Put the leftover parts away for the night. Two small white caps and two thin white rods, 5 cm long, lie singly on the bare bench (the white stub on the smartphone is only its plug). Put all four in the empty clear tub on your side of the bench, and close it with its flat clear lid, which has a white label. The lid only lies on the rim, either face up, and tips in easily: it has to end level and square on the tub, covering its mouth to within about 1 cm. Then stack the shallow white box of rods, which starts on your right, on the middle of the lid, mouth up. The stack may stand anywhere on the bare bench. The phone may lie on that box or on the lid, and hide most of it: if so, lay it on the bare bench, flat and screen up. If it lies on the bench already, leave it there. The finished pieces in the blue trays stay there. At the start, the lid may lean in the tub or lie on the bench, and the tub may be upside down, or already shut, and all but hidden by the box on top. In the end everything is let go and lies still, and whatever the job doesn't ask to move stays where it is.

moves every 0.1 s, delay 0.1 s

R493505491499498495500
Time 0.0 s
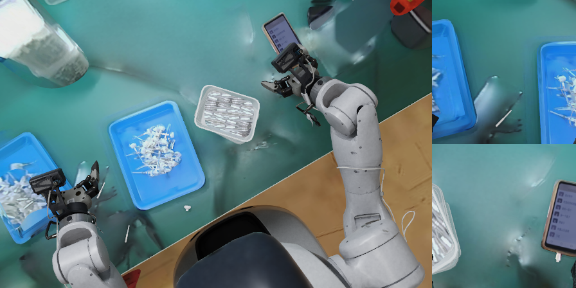C586 R539781321441560553568502573121e595777215 L416774255465556575592504539121e464774140

R486509482497496489500
R480511476496495486460
R479510476496494486460
R478510475496494486460e512495515
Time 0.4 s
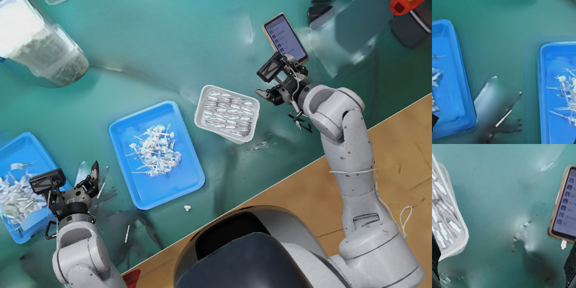C586 R533786313450573546564495577089e596777217 L416774255465556575592504539121e464774140

R479511476497494485460e514493519
R480512475497493484460
R479511475497493485468
R478509476497494486484e523478547
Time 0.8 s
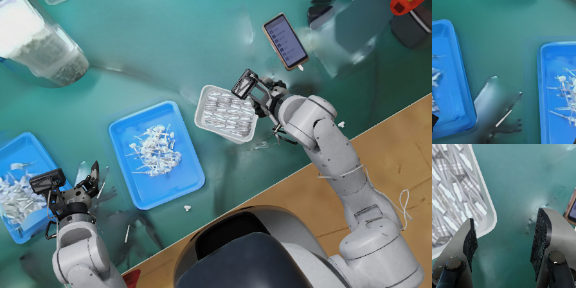C586 R525792303464585539555486582037e600772228 L416774255465556575592504539121e464774140

R477510476496494486494e542453577
R487513481498493481500
R490511483499493481500
R488509484499493483500
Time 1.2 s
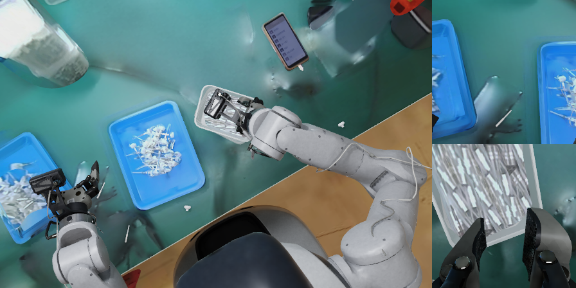C586 R515797290479593529546483587032e604756252 L416774255465556575592504539121e464774140

R486508486499494484500
R491503494501496490500e476459538
R490501496501496492500e474469526
R489504491499497491500
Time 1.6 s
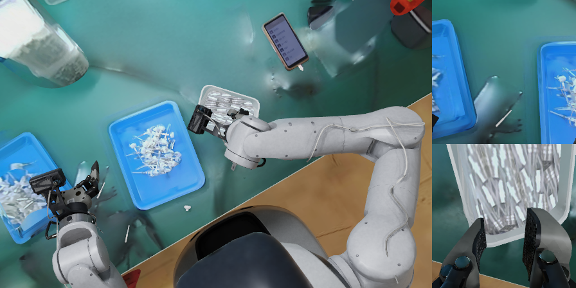C586 R511801284493596526537479590032e595739270 L416774255465556575592504539121e464774140

R487504489499496491500
R490502492500497494500
R493502495500498495500
R494502494499498496500
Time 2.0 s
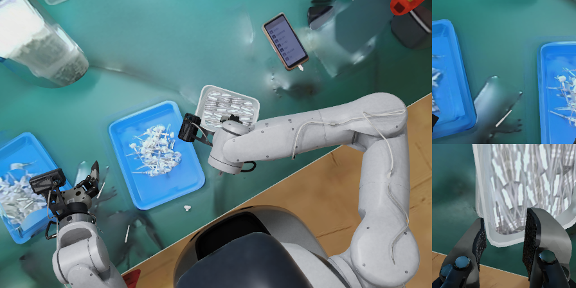C586 R507803280502597524531477592032e586733275 L416774255465556575592504539121e464774140

R494502494499498496500
R495502495500499496500e483486506
R495502496500499497500e484486506
R494501498500499497500
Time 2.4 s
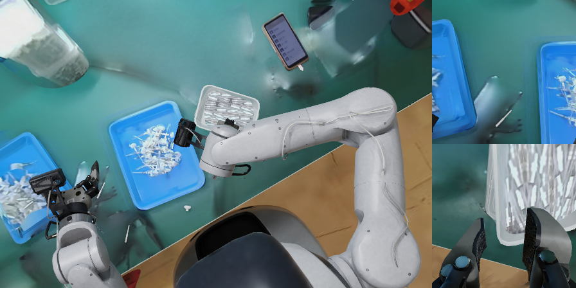C586 R505804278506597523528477593032e580729277 L416774255465556575592504539121e464774140

R495501497500499497500
R496501496
R498501498e492488503
Re495488503
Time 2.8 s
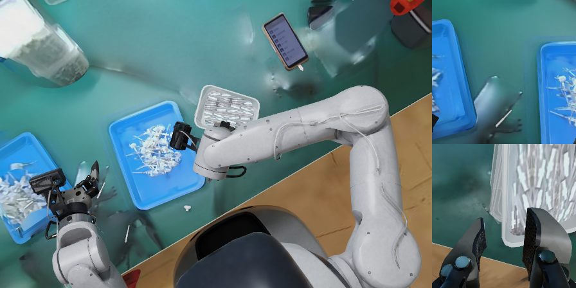C586 R504805276508597521527477593032e576727278 L416774255465556575592504539121e464774140

R500498504
hold
hold
hold
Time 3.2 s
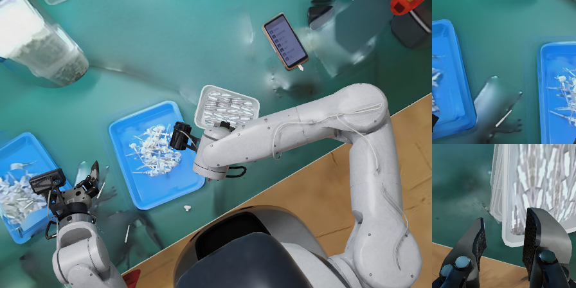C586 R504805277509597522527476593032e575726278 L416774255465556575592504539121e464774140

R499509503500502500500
R498518506500504499500
R501523505500503499500
R501522504e493497500
R502514502e493490502
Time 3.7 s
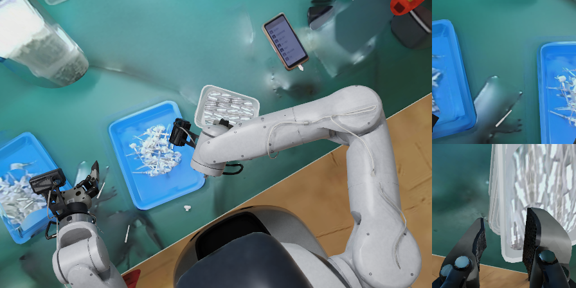C586 R503813278509597522530477592032e573727278 L416774255465556575592504539121e464774140

R502505504
R500503503
R500503501
R500502500e497496501
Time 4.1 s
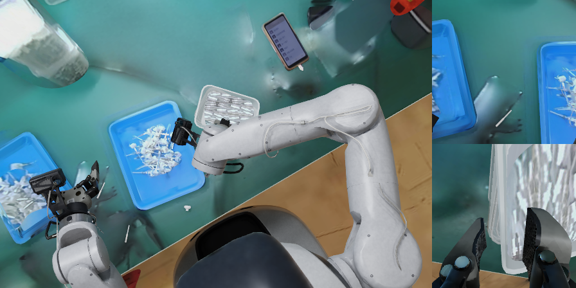C586 R504814280510597523530475592032e572725278 L416774255465556575592504539121e464774140

R500502499499500500468e497495501
R500500501500500500468
R500499501500500500481
hold
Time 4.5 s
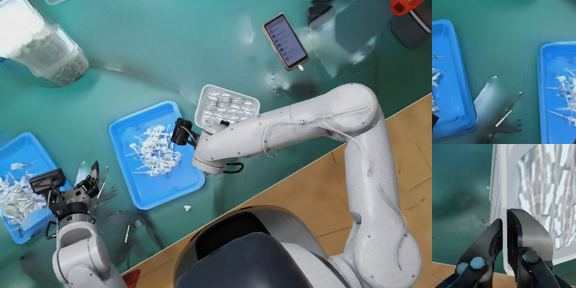C586 R504814280510597522530476592002e572724278 L416774255465556575592504539121e464774140

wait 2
R500493500
R500487500
R500484501
R501484502e499482503
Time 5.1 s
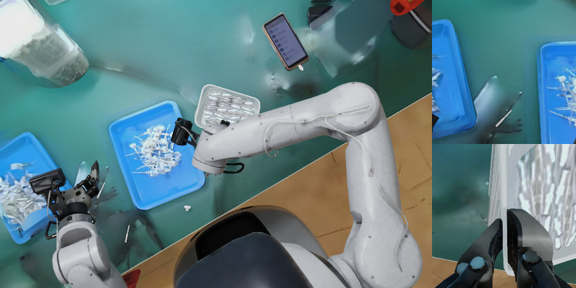C586 R504811279510597522530476592003e572721279 L416774255465556575592504539121e464774140

R501490501e498485502
R500495504
hold
hold
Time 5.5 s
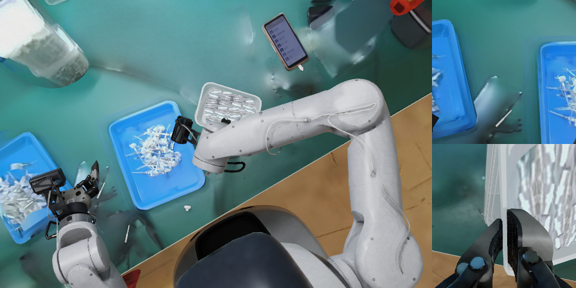C586 R505808280510597522530476592003e574718279 L416774255465556575592504539121e464774140

hold
R510500503
R522500506
R531501509
R532501510
R533500510500499500498e529488499
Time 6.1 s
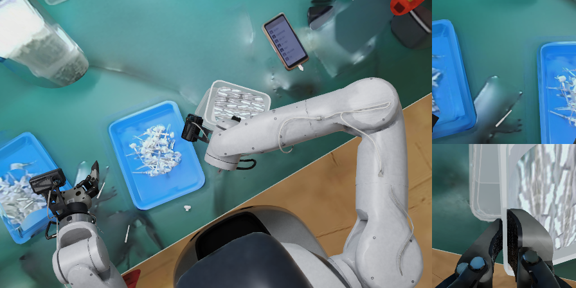C586 R514809282510597522530476593003e581716279 L416774255465556575592504539121e464774140

R533500510e529487498
R534499511
R533500511
R533501510
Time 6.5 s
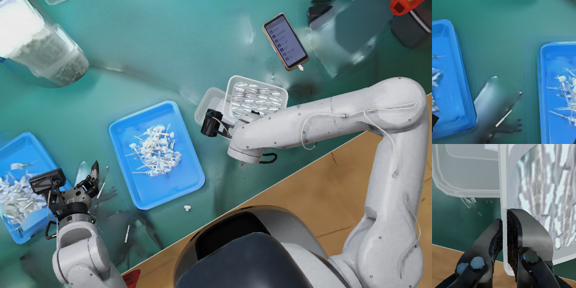C586 R527809286509597522528476593003e593713278 L416774255465556575592504539121e464774140

R533501510
R533500510500500500498
R532500510
R533500510
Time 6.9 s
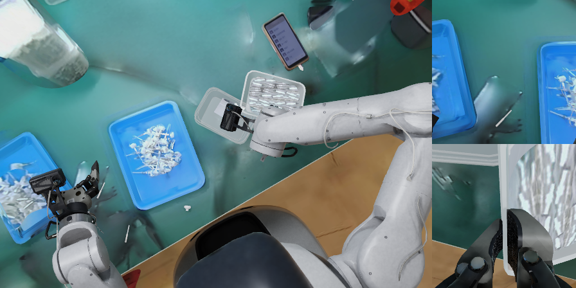C586 R539809290509597522527476593003e605711274 L416774255465556575592504539121e464774140

R533501509501500500498
R531507509
R528514507
R521522505
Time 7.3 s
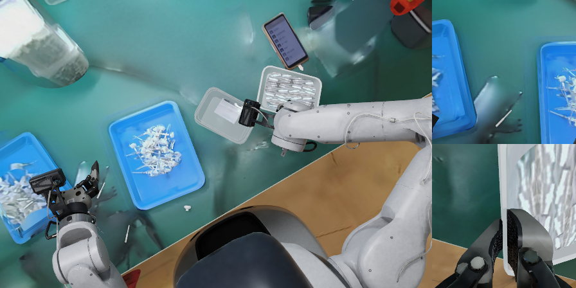C586 R550811294508597523527475593003e614711270 L416774255465556575592504539121e464774140

R515529503
R510533501
R508534500e495517502
R506531499e494518501
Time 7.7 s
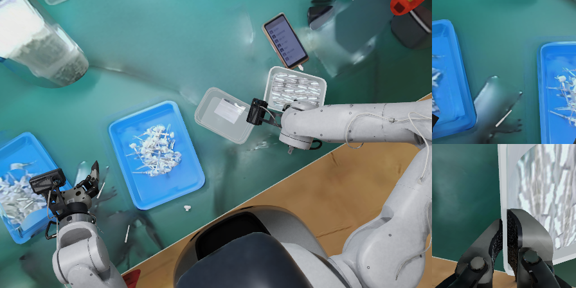C586 R554823295509597523527475593003e614715270 L416774255465556575592504539121e464774140

R504528498
R501519498
R501511499
R500505500
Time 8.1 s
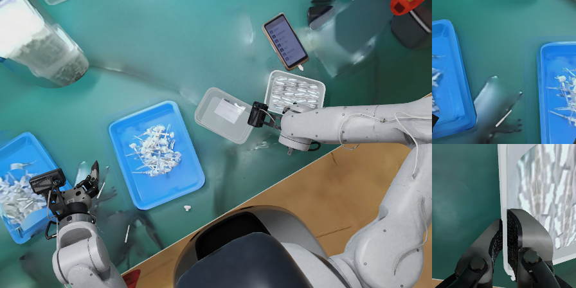C586 R555831295509597523527476593003e612719270 L416774255465556575592504539121e464774140

R500502500
R500501500500499500528
R500501500500500500528
R501501500500500500520
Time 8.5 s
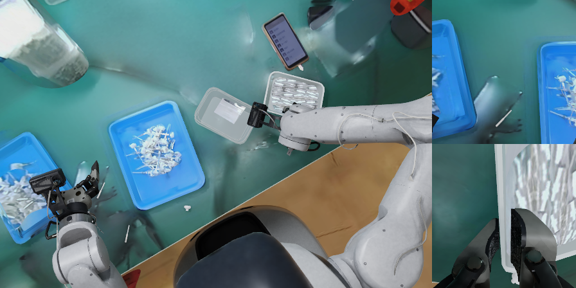C586 R555831295509597523527476593025e611720270 L416774255465556575592504539121e464774140

hold
hold
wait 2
R500492497
R499482495
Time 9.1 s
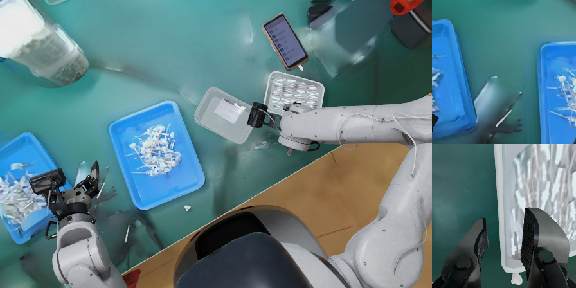C586 R555831294509597522527476593028e612719270 L416774255465556575592504539121e464774140

R497477495
R497477496
R498486498
R499494501
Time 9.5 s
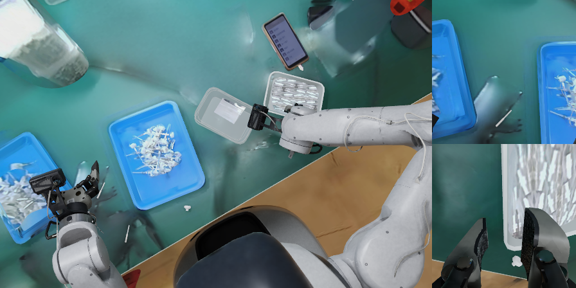C586 R555823292509597522526476593028e614717269 L416774255465556575592504539121e464774140

hold
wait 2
R489494501498501500500
R479490501496502501500
R470487503497502502540
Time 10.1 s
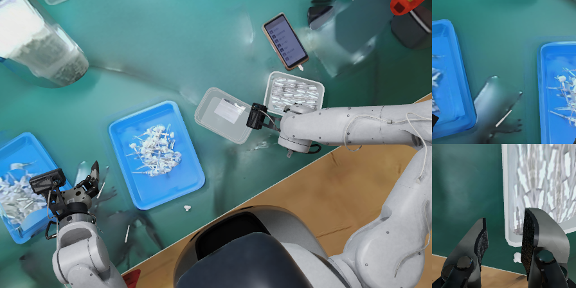C586 R551821292509598519529479594028e613716270 L416774255465556575592504539121e464774140

R469487503497503502540
R468488503496503502540
R468488503496503502540
R468491502496502502540
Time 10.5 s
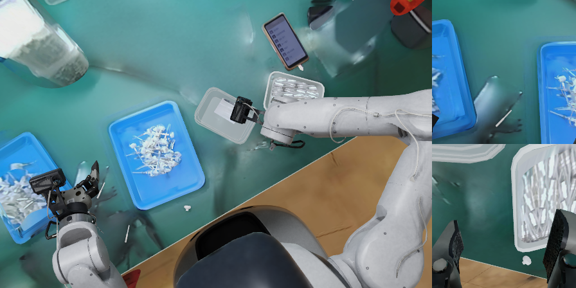C586 R540817293507599513534485593086e605716274 L416774255465556575592504539121e464774140

R467493502496502502533
R467497502496503502518e477510507
R467500501496503502507e476512506
R467503499495503502500
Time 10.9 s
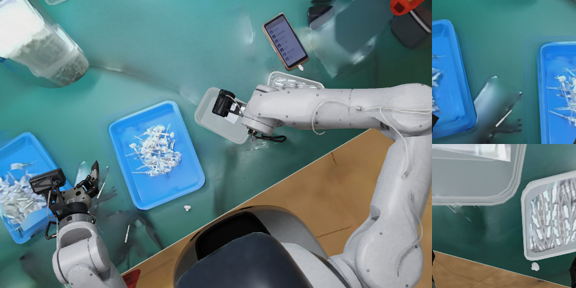C586 R527815294505600507538492592119e597718277 L416774255465556575592504539121e464774140

R468502499495503502500
R479501499497501501500
R483501499497501501500
R483502499497502501500
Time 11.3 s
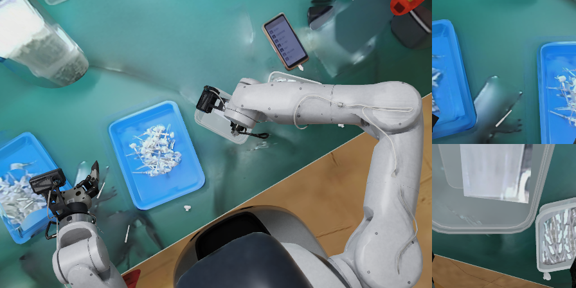C586 R518815294503600502541497591119e589720278 L416774255465556575592504539121e464774140

R481502500497502501500
R486502498
R489502499
R491502498498501500500
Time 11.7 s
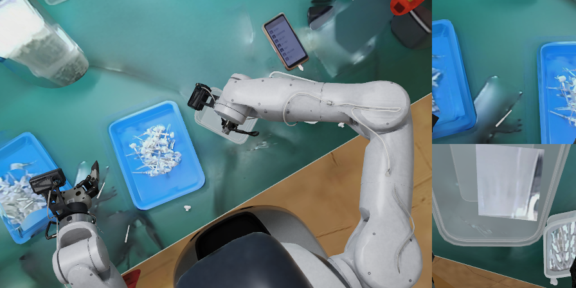C586 R512815294502600499543500590119e584722279 L416774255465556575592504539121e464774140

R491502498
R492502499
R492502498498500501500
R493502498
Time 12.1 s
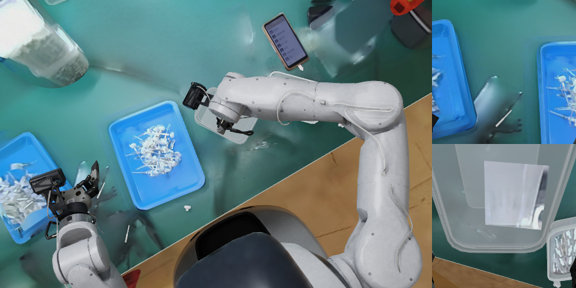C586 R509816294501600497544502590119e581722279 L416774255465556575592504539121e464774140

R494502499
R495502499
R497501498
R499501498
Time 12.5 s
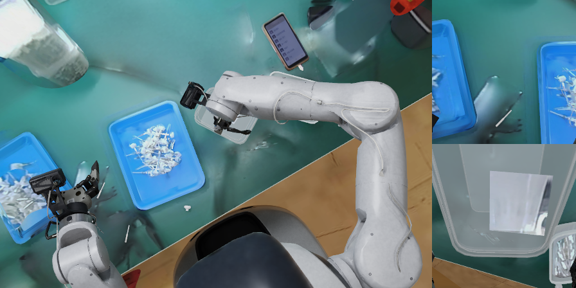C586 R508816295501600497544502590119e580723279 L416774255465556575592504539121e464774140

R499501498
R499501498
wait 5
R498508501499503500500
R497516501499505500500
R499518501500504500500
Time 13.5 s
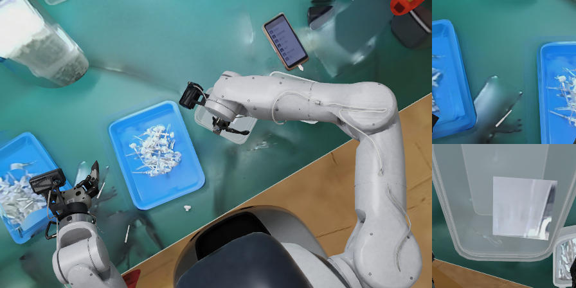C586 R507819295501600496547503588119e579724278 L416774255465556575592504539121e464774140

R500517499
R501512500
R502508500
R501504501
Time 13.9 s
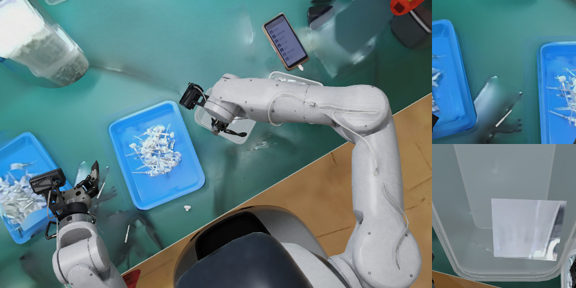C586 R506824294500600496548504587119e578727278 L416774255465556575592504539121e464774140

R501502501
R501501501500500500470
R501501501500500500470
R501501500500500499478
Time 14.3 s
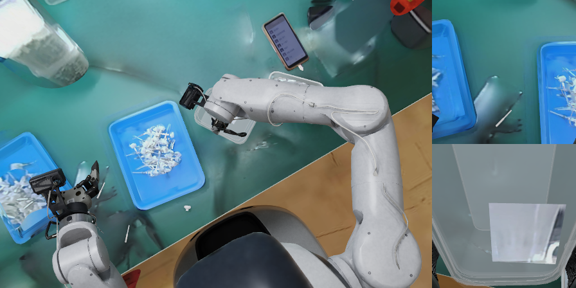C586 R506824294500600496548504587112e577727278 L416774255465556575592504539121e464774140

R502501500500500499478
R501501500500499500478
R502494500
R502488500
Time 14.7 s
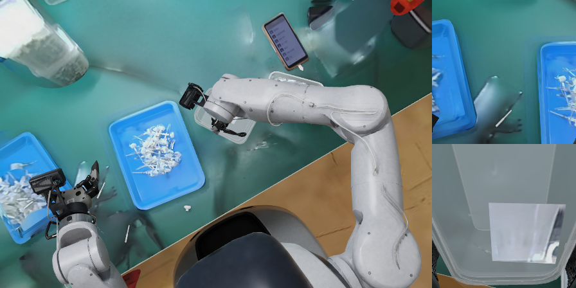C586 R506824294500600496548504588112e578727278 L416774255465556575592504539121e464774140

R502484501
R502483502
R502489502
R501496502
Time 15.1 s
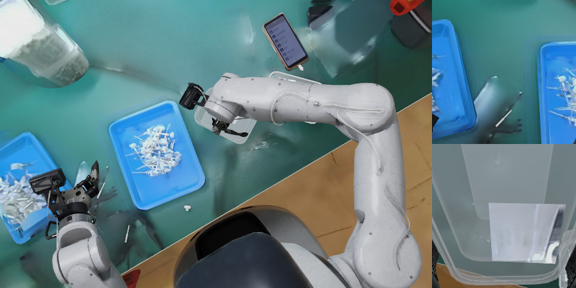C586 R507819294500600496547504588112e579725278 L416774255465556575592504539121e464774140

R502499501
R502499501
R501499501
R501499502
R501499502
R501499502
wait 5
R508501494500493500490
R515501488500487500490
R521502483500483499490
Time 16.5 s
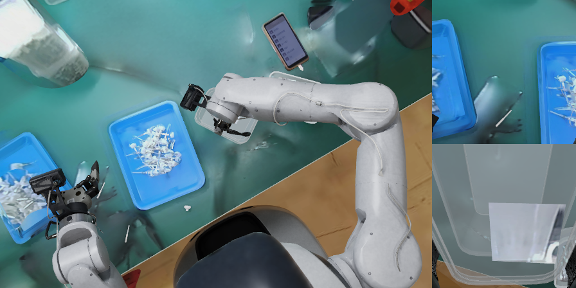C586 R509818291501600496539504592112e582723278 L416774255465556575592504539121e464774140

R523501482501481500490
R524501481501481500490
R525501481500481500490
R524501481500481500490
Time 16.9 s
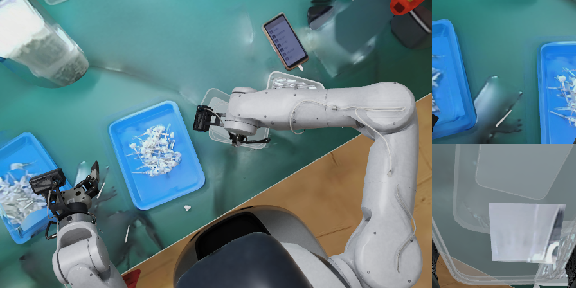C586 R518819283502600497512503599112e590721278 L416774255465556575592504539121e464774140

R524501482501482500490
R523501481501481500490e524500493
R524501480500481500490e525501492
R525502478499482500490
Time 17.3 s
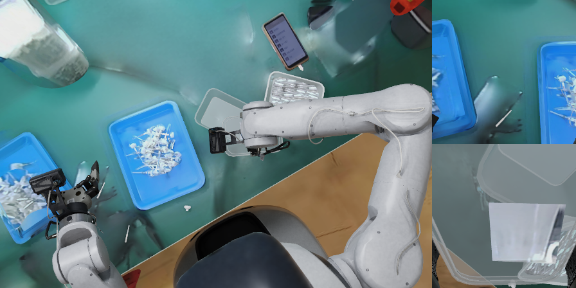C586 R527819276503600499484501599111e599720276 L416774255465556575592504539121e464774140

R524502479500482500490
R524504480500481500490
R523505479500481500490
R521515482500485500490
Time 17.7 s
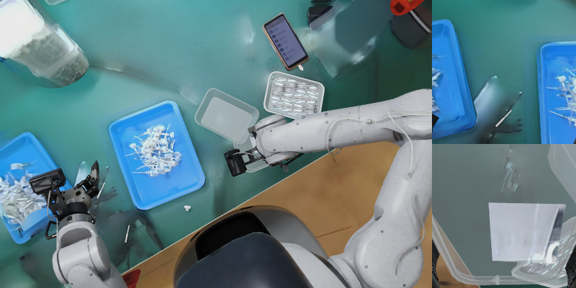C586 R537820268503600501457501590111e606719273 L416774255465556575592504539121e464774140

R517523484499488500490
R513531488499492499490
R509534492499496499490e497518497
R505532494499498500490e495519498
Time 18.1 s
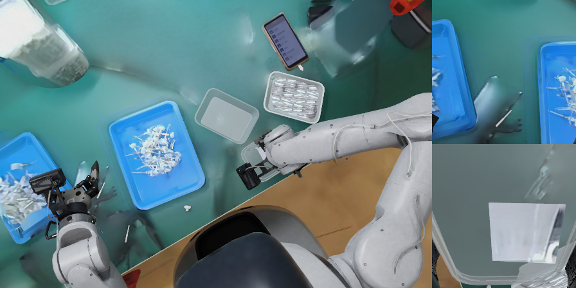C586 R542831264503600502446500584111e607722272 L416774255465556575592504539121e464774140

R503530494
R501518496
R501510496
R500507498
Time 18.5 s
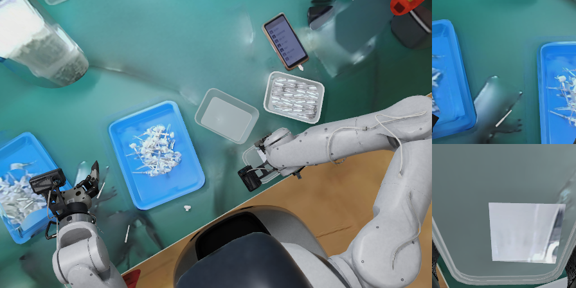C586 R542838263502600501445501584111e606727272 L416774255465556575592504539121e464774140

R500506498
R500503498
R500501498500499500514
R500501498500499500509
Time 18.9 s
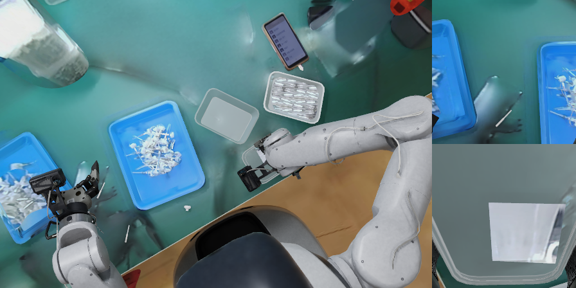C586 R542839263503600501445501584112e605727272 L416774255465556575592504539121e464774140

R500501498500499500508
R500501498
R500501498
R500501498
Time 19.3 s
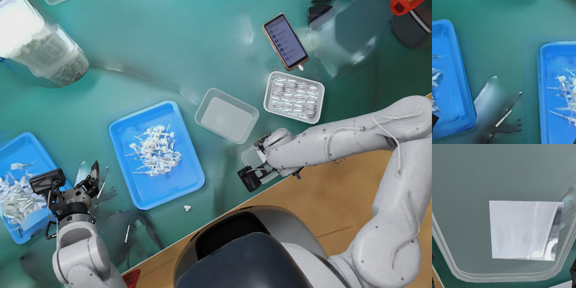C586 R542840263503600501445500583119e605727272 L416774255465556575592504539121e464774140

R500501498
R501491498
R500481498
R500477501
R499477503
R500486503
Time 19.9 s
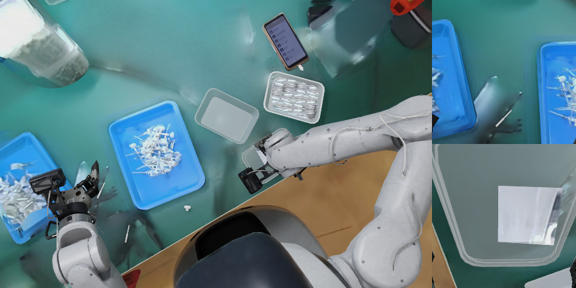C586 R543832262503600501444501583119e607725271 L416774255465556575592504539121e464774140

R499494502
R500498501
hold
R500499502
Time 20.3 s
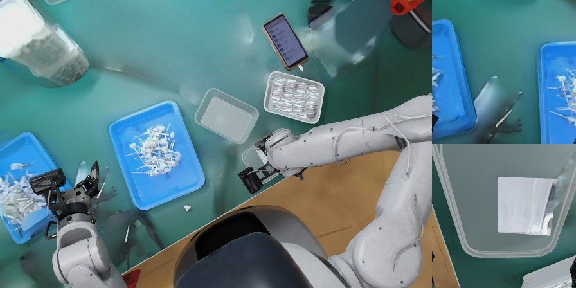C586 R542831262503600501444501583119e610723270 L416774255465556575592504539121e463774140

R500499502
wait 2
R511497506 L501509498495503500500
R523495511 L502518496490507500500
R531494514499501500460 L501524495487510500460
R532494515499501500460 L500526495485510501460
R532494516500501499460 L499528495485510501460
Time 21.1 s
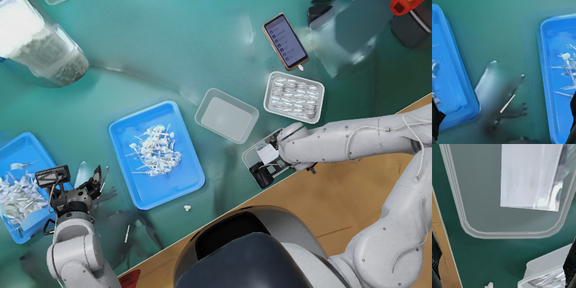C586 R552829267503600500444501583088e618720266 L417784252474569568596510527089e457773141

R532494515500501499460 L501527495485511500460
R532493515500501500460 L501528494484511500460e469491504
R533494515500501500474e526495476 L501527495485511501460e467489504
R533495515500501500489 L500528494485511501475
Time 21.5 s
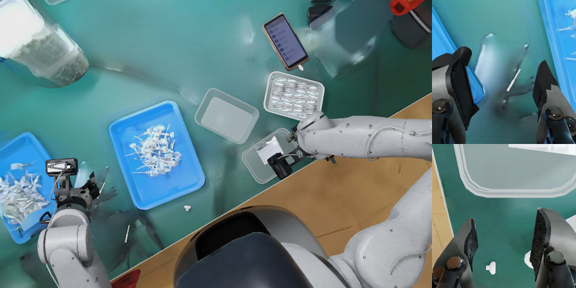C586 R565826273503600500443502582038e627716259 L419796249484582555599513508034e447771143

R533496514 L500528494484511501488
R534498514 L500527495484511501500e471487512
R533499516 L501527495485511500500e468484511
R533501516 L499528493484511501500
